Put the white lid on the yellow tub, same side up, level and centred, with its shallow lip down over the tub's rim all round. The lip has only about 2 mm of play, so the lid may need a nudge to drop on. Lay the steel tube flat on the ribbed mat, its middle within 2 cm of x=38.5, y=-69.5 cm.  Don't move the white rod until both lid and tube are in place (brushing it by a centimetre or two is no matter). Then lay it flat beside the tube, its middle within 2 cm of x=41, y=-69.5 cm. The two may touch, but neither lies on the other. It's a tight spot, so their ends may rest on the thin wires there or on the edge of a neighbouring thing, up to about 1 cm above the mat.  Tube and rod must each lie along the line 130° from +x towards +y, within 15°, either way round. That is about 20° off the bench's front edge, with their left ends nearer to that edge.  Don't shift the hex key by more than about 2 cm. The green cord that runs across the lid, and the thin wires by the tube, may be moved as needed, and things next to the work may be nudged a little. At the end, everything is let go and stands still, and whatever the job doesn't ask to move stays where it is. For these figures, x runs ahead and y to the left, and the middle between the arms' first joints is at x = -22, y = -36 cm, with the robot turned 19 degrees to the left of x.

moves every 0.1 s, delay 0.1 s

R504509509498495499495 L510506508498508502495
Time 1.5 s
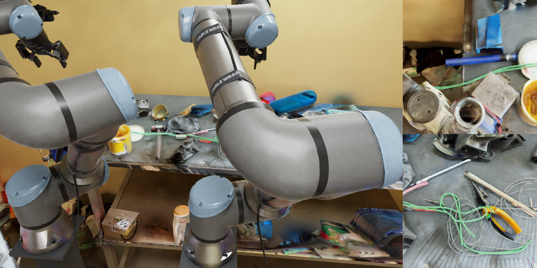C533 R531594487506588547599499490088 L372598500503589546600500493087

R508519517496491498495 L520512517495516504495
R515535533492483497486 L537523532491531507487
R521549545489476496486 L551531544487543509487
R526559555487471495481 L562538553484552511483
R529565560485468495482 L569543558483558512484
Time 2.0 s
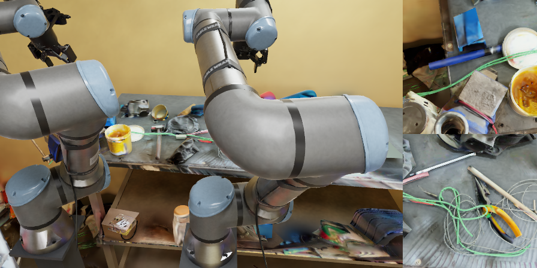C533 R534603495502591541600496505076 L381604508509593537594504466076

R531567563485466495480 L572547561482561513482
R532569564485466494482 L572550561482562513484
R532570565485465494480 L568555561481562513483
R532570565485465494482 L565559559480562513484
R532571565484465494480 L559565558477561512486
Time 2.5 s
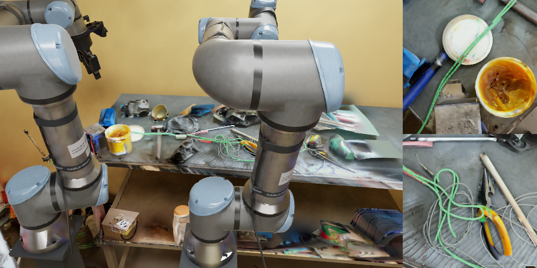C533 R543624514496597525591493540056 L401618526511599511555503417058

R532571566484465494482 L555569557475561511488
R530573563484465494480 L549575556472560511489
R528575560484465494482 L544579555471559510491
R523575552487473496488 L540583554470559510489
R518574545491481497490 L537585553469558511491
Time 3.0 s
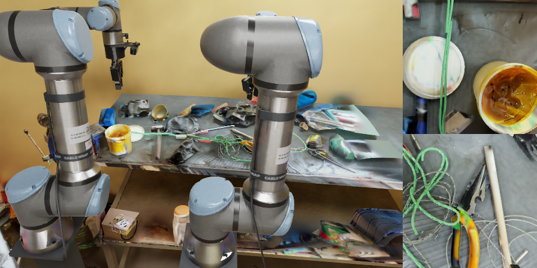C533 R552645533496600507571497571031 L416640543497598480497480402043

R511573537494489498500 L535587553469558511489
R507573532497494499500 L534588552469558511490
R503566526 L529587544471549511493
R501559522 L524586536472540511494
R500548516 L516577523477526511500
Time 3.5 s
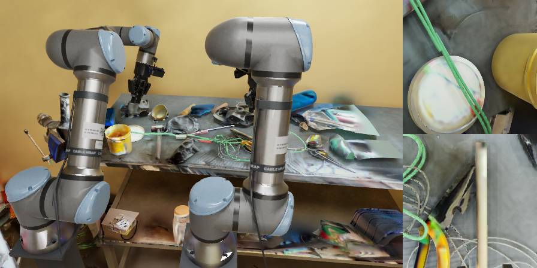C533 R555666543497600502564500577028 L426665559468586460451449429032

R499537512 L510569514482516510500
R499525508 L505554507487509509500
R499515505 L502542503491504507500
R499509503 L501527501494502505500
R499505502 L501517500497501503500
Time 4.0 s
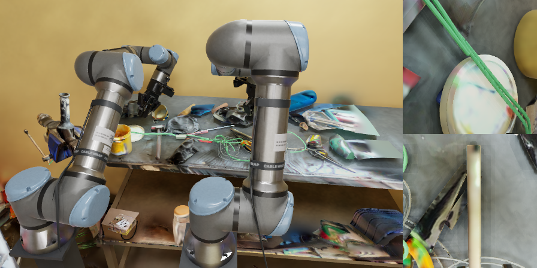C533 R555675545497600502563500577028 L428683562455576453448435445031

R500502501 L501509500
L501505500
L500502500
hold
hold
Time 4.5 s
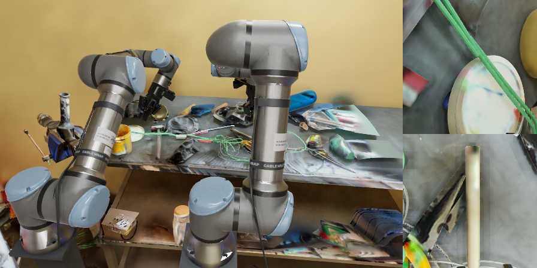C533 R554676546497600502563500578028 L428685562453574452448433446031

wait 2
R500508499 L499507499
R499517498 L499513499
R499534496 L497523498
R498548495 L496531497
R498556495 L496531497
R497559495 L496529498
R498551496 L495522496
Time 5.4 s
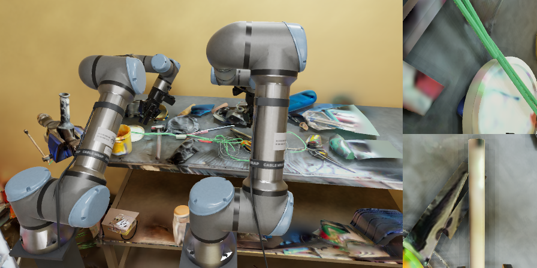C533 R554687544497600502563500577028 L427692561453574452448433446031

R498543497 L493515494
R499533498 L492509492
R499526499 L491505491
R499520500 L492500493
R499515500 L493498494
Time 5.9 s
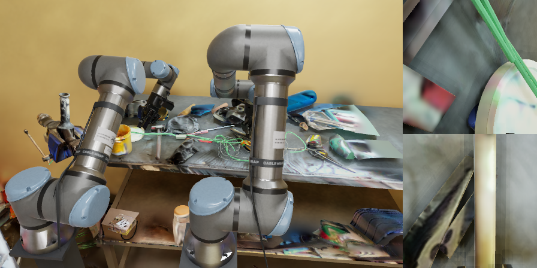C533 R554698544497600502563500577028 L426697559453574452448433447031

R499510500500500500472 L495495496499500501500
R499507500500500500472 L497491498497500502500
R499504500500500500472 L497486499495500504492
R499503500 L498481499493500506492
R499502500500500500483 L497478497492500508485
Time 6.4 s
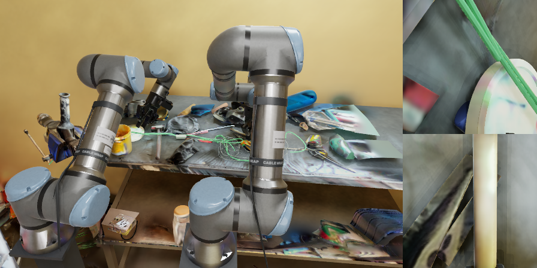C533 R554700544497600502563500577014 L424694559452572450450431448031

R499502500500500500486 L496474495491500508485
R499498500502500503486 L494474494493500507488
R499494500504500505486 L493476493494500506490
R497486501507500509490 L494480493496500504494
R495479503509500512490 L494485494497500503500
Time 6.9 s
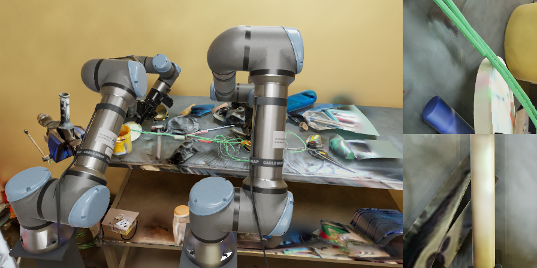C533 R553700544495600504563500577014 L423687557447564445455423454014

R490473509512500514490 L496490496498500501486
R484470515513500515490 L498493497499500501486
R477469520512500514490 L499495499500500500487
R472469525510500512490 L499495499
R470466526508500509490 L503491503501500499489
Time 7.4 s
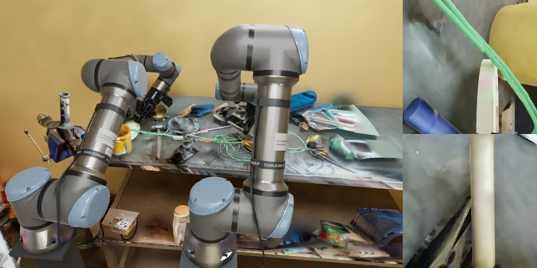C533 R549693547481597515563501578014 L422686556446563444456422455011

R470462527506501506490 L506487506502500499489
R474459523503500503490 L512479512503501497489
R480458517500500500490 L518472518504502496490
R487463510 L520471519504503496490
R491468506498500498490 L520473518503503496490
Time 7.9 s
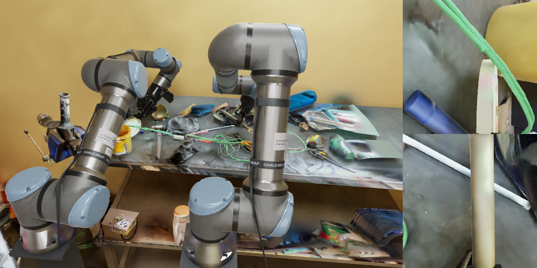C533 R541682554477595519563500577014 L425680559447565446454424453011

R495477504 L516479515502502497490
R497484502 L513484512502502498490
R499490501 L508490507
R500493500 L505494504
R500495500 L503497502
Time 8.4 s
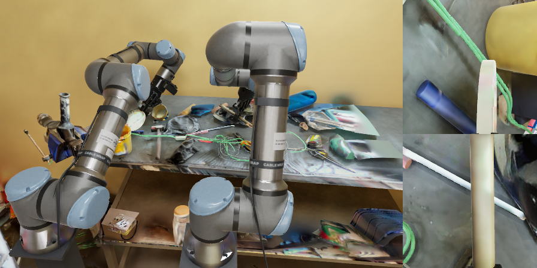C533 R540678555478596517563500577014 L429674563447568449451427453010

R500496500 L502499501
R500496500
R500497500
hold
hold
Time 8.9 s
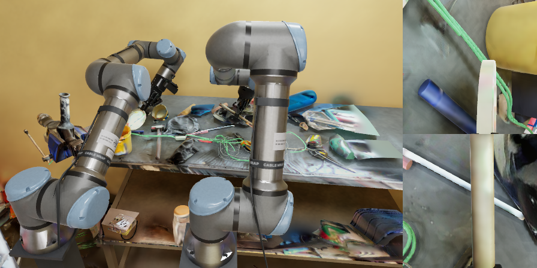C533 R540676555478596517563500577014 L429674564447568449451427453010

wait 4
R506500491499496498490 L501487497499501501490
R512499482499491497490 L503475494498502502490
R523497466498483495490 L505455487496505504490
R533495452497476494490 L507440481495507506490
R539495442496471493490 L503441469493508509490
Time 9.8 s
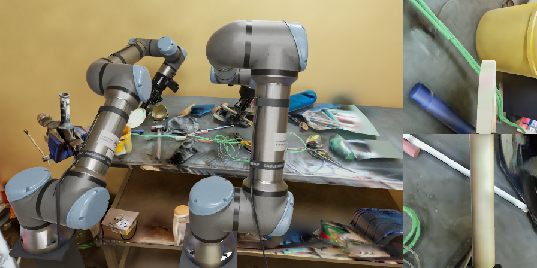C533 R543676550480597515556499583014 L430668562445566449451425456010

R543495436496468492490 L499446458491508511490
R544499434496467491490 L492463444490508513490
R544502433496467491490 L486480433488507515490
R543508435497468491490 L483492433489506515490
R542512437498469492490 L482499436490505514490
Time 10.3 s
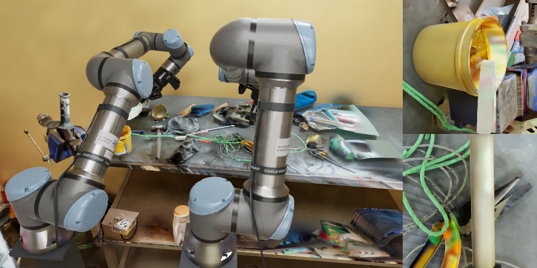C533 R556675532485599505526499597014 L429656547433552447458415468010

R541518439498470492490 L485502448492503511490
R540522440499471493490 L488502458494502509490
R539526442500472493490 L492501472496501506490
R539528443500472493490 L495500483498501504490
R535527449500474493490 L497499491
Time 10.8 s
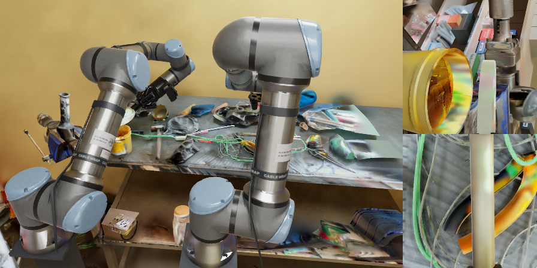C533 R568681513492600500495500600014 L425657533427541446467409476010

R532525454500477494490 L498498496
R525519464501482495490 L499498498
R520515472501486496490 L499498499
R513510482501491498490
R508506489500495498490
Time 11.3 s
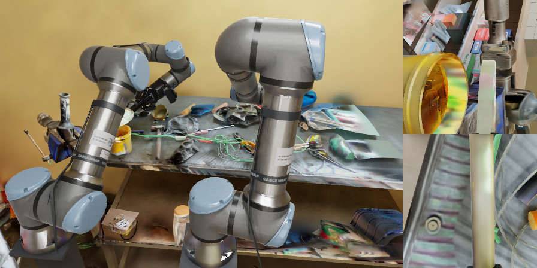C533 R575688502498600499475500597014 L425657532426540446467408476010

R505503494
R503501497
R502500499
hold
hold
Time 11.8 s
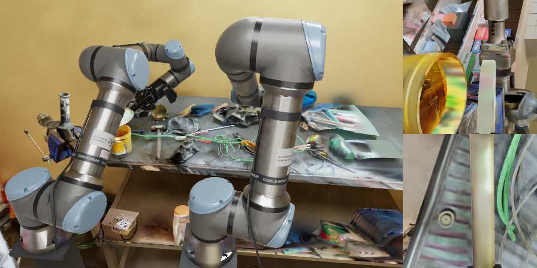C533 R577688500499600499473501596014 L425656532426540446467409476010

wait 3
R500504500 L499506499498500502490
R500509500 L498512497496500504490
R500516500 L496522493494500508490
R499523500 L494531490491500511490
R499526500 L494533490492500511490
R499527500 L494533490493500509490
R499524500 L495527493495500507490
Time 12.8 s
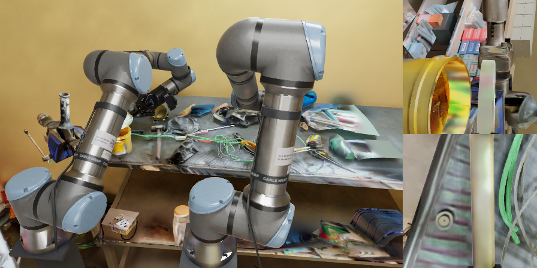C533 R577693500499600499473500596014 L424664530423530444475405482010

R499520500 L496522495497500504490
R499516500 L497516496498500502490
R499513500 L498512497
R499510499 L499508498
R499508499 L499505499
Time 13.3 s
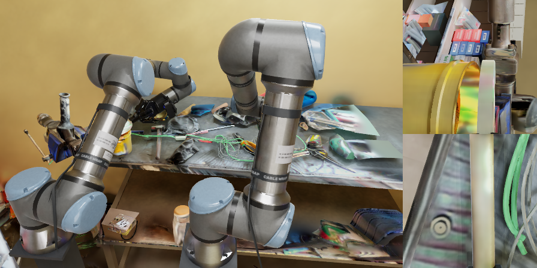C533 R577698500499600499473500596014 L423669529422527443478404484010

R499505499 L499504499
R499504500 L499503500
R499503500 L499502500
R499502500
hold
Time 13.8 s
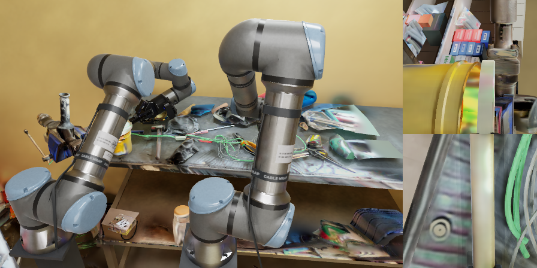C533 R577699500499600499473500596014 L423669529422527443478404484010

hold
R499501500500500501514 L500500500500500500514
R499500500500500501510 L500500500500500500509
R499500500500500501510 L503504502500500500509
R500499500500500500510 L506508504500500500509
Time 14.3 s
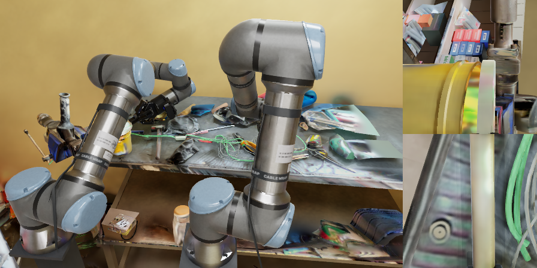C533 R576700500498600499473500596018 L422670529422526443479404485015

R501494500500500500506 L508511506
R501489499 L511512507
R501480499 L508509504
R501471500 L504505501
R501456500 L499501498
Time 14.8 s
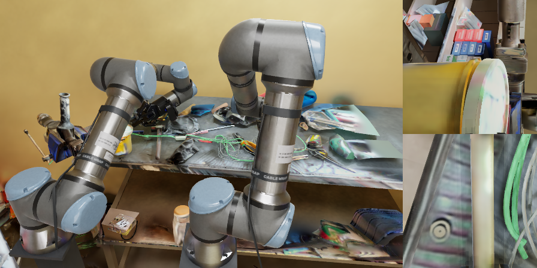C533 R576697500498600499473500596024 L424673530422526443479403485019

R501443500 L495499495
R501440500 L493497494
R501441499 L491495493
R501451499 L491495494
R500461499 L491495494
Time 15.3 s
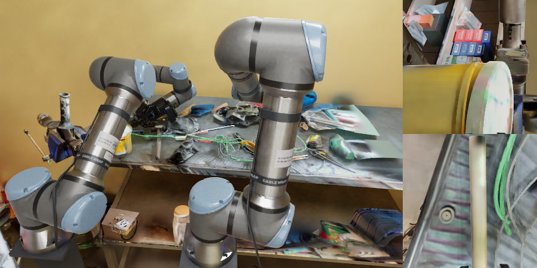C533 R577681501498600499473500596024 L422673529422526443479403485019

R500474499 L493495495
R500483499 L495496496
R500490499 L499496499
R500495499 L503497503
R500497500 L509497507
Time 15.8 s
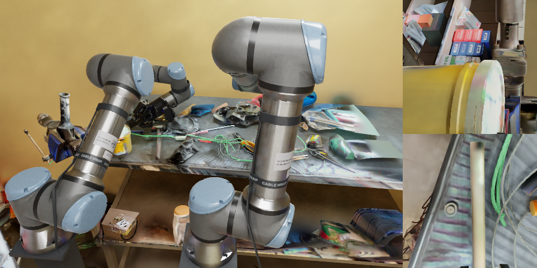C533 R577675500498600499473500596024 L421672528422526443479403485019

R501498500 L514496510
L520493514501500499500
L524489516502500497500
L524487517503500496500
L524485516504500495500
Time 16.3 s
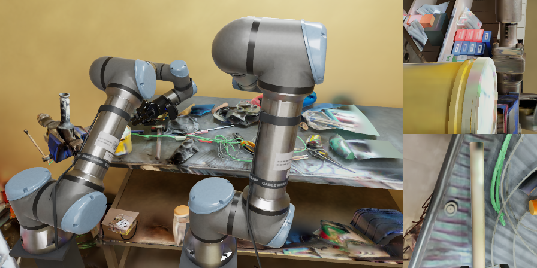C533 R577674500498600499473500596024 L425671531422528443478404484019

L520487513503500496500
L516489510503500497500
L511492506502500498500
L507495504
L505497502
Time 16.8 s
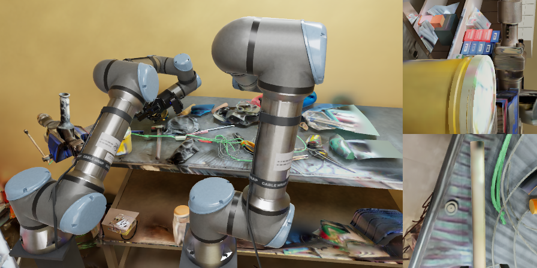C533 R577674500498600499473500596024 L430667535423532444474405481019

L503498501
L502498500
L502499500
hold
hold
hold
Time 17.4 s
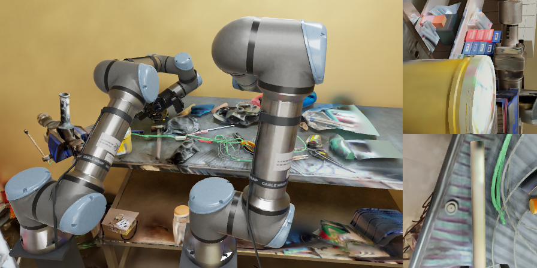C533 R577674500498600499473500596024 L431667535424532444474405481019

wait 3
R489494510 L500490500502499497500
R479488520 L500480500505497494500
R461478538 L498463500509495488500
R446470552 L495448499513493484500
R434469563500499500500 L487444497519490479517
R426471570 L480443495524488475517
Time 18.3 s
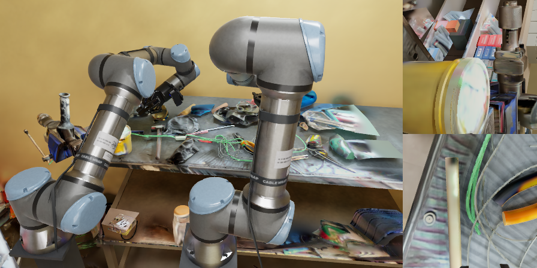C533 R568669510498600499473500596024 L431658535430544444466410472019

R421479574500497500500 L471447493529486473535
R418486577500496499500 L465450492532485471535
R417493579500495499500 L461452491533484470540
R416498580500495499500 L458453490534484470536
R416503580500495499494 L461458491531485472535
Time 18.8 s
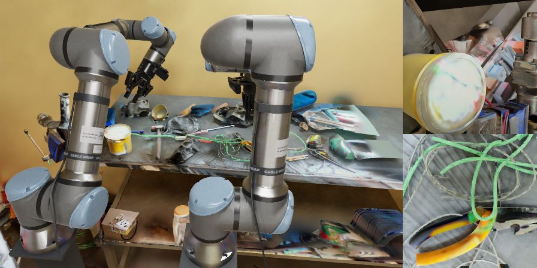C533 R544664533499600499469500595024 L421643533456577454449436442054

R417506579501495499494 L465463492528487475529
R425517573500496499494 L473471494522490481522
R433527566500497499490 L479477495518492485516
R447533554 L486485497512495490507
R458536544 L491491498507497494505
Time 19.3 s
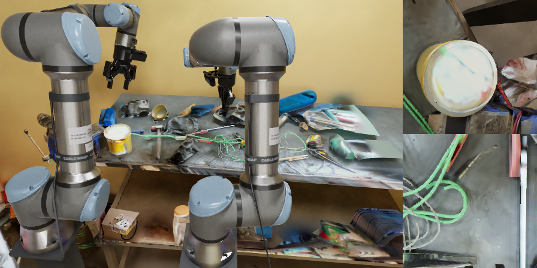C533 R522669555500600499465501594018 L413633531480594471446465423086

R470531533 L495495499504498497500
R478526525 L497498499
R486518517 L498499500
R491511511
R495506506
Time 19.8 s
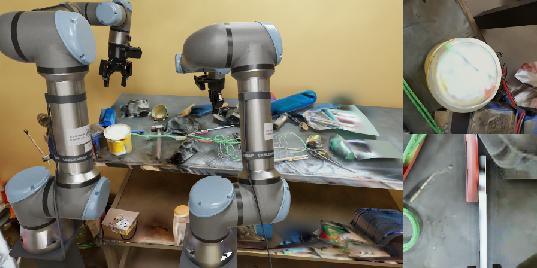C533 R515677563500600499465501594014 L411632531483595474447469421087

R497502504
R498500502
R499500502
hold
hold
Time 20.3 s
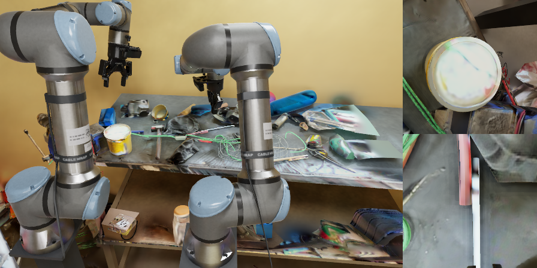C533 R514678564500600499465501594014 L411632531483595474447469421087

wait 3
R500508499500500500506
R500517498500500500506
R499533497500500500509
R499546496500499500509
R499550496500499500505
